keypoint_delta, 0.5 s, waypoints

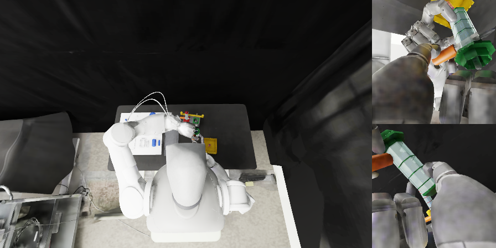R 76 1039 336, 8 -68 73, 96 -15 -24, 27, tips -40 -78 197, -39 -114 197, -19 -77 100, 0 -79 94, 19 -84 81. L 48 996 307, 43 90 6, 87 -40 -28, 23, tips -42 82 195, -40 112 196, -17 76 101, 2 78 95, 22 81 85. Camera 1268, -1 93 37, 100 1 0

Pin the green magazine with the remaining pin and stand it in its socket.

R500500500526496494475504506t500500500i500500500r500500500 L495490495505499502496502504
